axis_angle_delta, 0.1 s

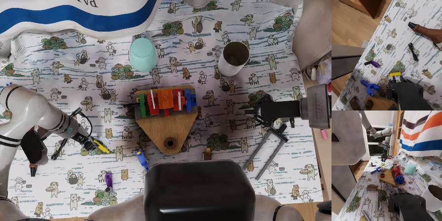R 256 -211 147, 10 83 -55, 100 -8 6, 0. L 213 242 57, -18 -22 -96, 79 55 -28, 23. Camera 109 28 964, 20 -1 -98, -7 -100 0

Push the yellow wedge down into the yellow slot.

left position: 0.2 0.1 0.0; rotation: 0.09 0.31 0.95 14.7; gripper: 2.4
